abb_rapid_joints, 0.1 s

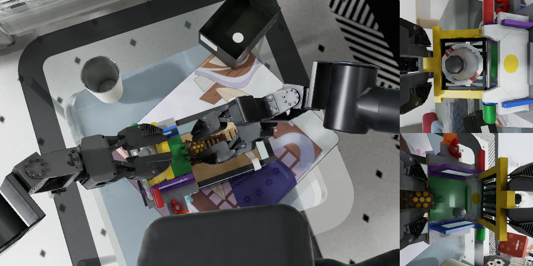R joints -38 -59 76 -110 -29 9 31, 313 -49 150, 1 79 -62, 100 -1 0, 25. L joints 97 115 63 -120 -129 2 23, 312 25 265, -1 -87 -49, 100 0 -1, 22. Camera 130 16 1174, 20 -7 -98, -33 -94 0
T_ROB_R: MoveAbsJ [-38.5,-59.4,75.7,-109.8,-29.5,8.9,31.3], vmax, fine, tool0;
T_ROB_R: g_MoveTo 25.5;
T_ROB_L: MoveAbsJ [97.2,115.3,62.7,-119.7,-129.2,2.0,22.8], vmax, fine, tool0;
T_ROB_L: g_MoveTo 21.8;

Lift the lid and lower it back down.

T_ROB_R: MoveAbsJ [-41.2,-58.8,75.8,-115.1,-29.4,17.8,30.4], vmax, fine, tool0;
T_ROB_R: g_MoveTo 0.0;
T_ROB_L: g_MoveTo 0.0;
